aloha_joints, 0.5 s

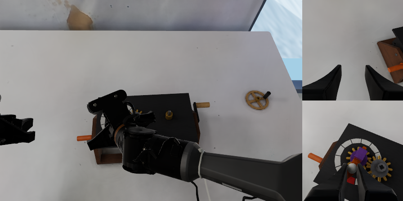R joints 71 101 -74 -39 41 65, 249 78 166, 57 29 -76, 46 -89 1, 15. L joints 30 53 -35 -38 51 59, 241 311 197, 64 -15 -75, -22 -98 0, 39. Camera 2 4 683, 52 -3 -85, -2 -100 2
[0.517, 0.925, -0.617, -0.659, 0.883, 1.036, 0.39, 1.244, 1.759, -1.284, -0.674, 0.724, 1.133, 0.15]

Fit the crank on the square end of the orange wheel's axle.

[0.517, 0.925, -0.617, -0.659, 0.883, 1.036, 0.41, 1.240, 1.764, -1.282, -0.694, 0.726, 1.151, 0.29]
